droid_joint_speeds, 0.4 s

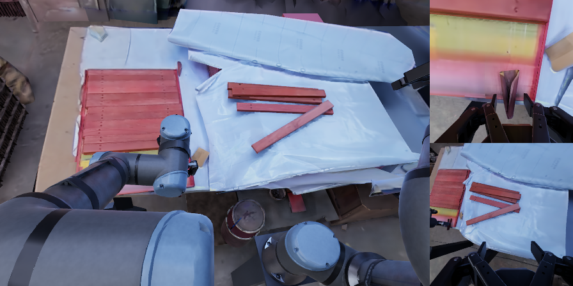R joints -129 -78 -90 -96 112 -45, 309 -540 439, 31 23 -92, 15 -97 -19, 88. L joints -101 -87 -142 -41 90 -17, 304 58 39, 0 1 -100, 10 -99 -1, 56. Camera -74 85 870, 52 -19 -83, -18 -98 11

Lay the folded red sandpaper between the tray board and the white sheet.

[0.00, 0.00, 0.00, 0.00, 0.00, 0.00, 0.00, 0.00, -0.04, -0.02, 0.06, 0.00, 0.01, 0.41]
